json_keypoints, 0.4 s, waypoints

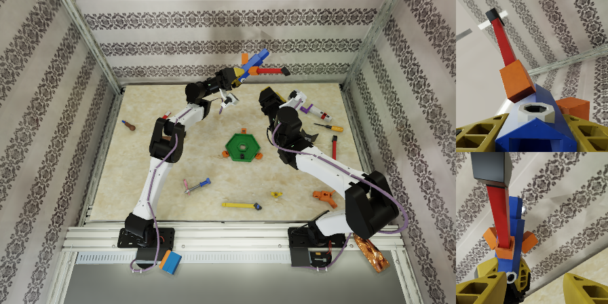R 410 -143 321, 100 8 0, 6 -66 -75, 43. L 521 -46 309, 7 -90 43, 53 -33 -78, 38. Camera -173 -11 966, 49 2 -87, 0 -100 -2
{"right": {"points": [290.7, -153.6, 320.5, 408.4, -122.7, 344.6, 412.1, -164.1, 297.2]}, "left": {"points": [512.9, 62.3, 257.9, 536.3, -55.4, 286.8, 505.4, -36.1, 332.0]}}

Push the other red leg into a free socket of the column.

{"right": {"points": [284.1, -226.7, 325.2, 404.1, -193.5, 335.5, 403.5, -253.6, 299.9]}, "left": {"points": [516.0, 64.2, 252.2, 531.5, -47.7, 294.1, 521.4, -41.3, 310.1]}}
